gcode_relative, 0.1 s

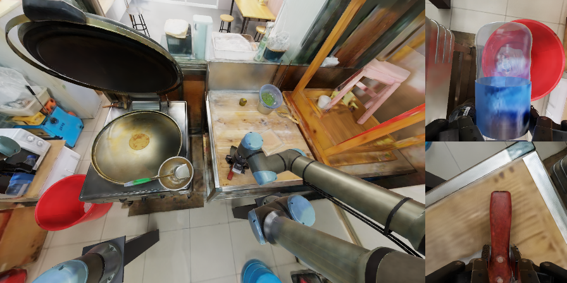R 274 -259 783, -1 0 -100, 61 79 -1, 28. L 469 794 760, 1 0 -100, -1 100 0, 59. Camera 90 -1 1506, 45 -21 -87, -24 -96 11

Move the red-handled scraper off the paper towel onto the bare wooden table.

T1 G91 G1 X0.2 Y-0.1 Z10.1 A0.0 B0.0 C0.0 S0.0
T2 G91 G1 X-12.2 Y24.2 Z-15.4 A0.0 B0.0 C0.0 S19.0
